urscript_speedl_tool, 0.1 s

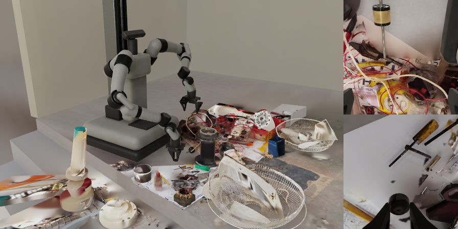R 23 854 1592, 0 100 0, 96 -1 -27, 18. L 123 664 1892, -2 100 0, -84 -2 55, 89. Camera 938, 0 34 94, 100 0 0

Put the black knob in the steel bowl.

speedl(in_tool([-0.006, -0.004, 0.001, 0.00, 0.00, 0.00]), a=5) # right
rq_move(255) # right
speedl(in_tool([0.000, 0.000, 0.000, 0.00, 0.00, 0.00]), a=5) # left
rq_move(2) # left
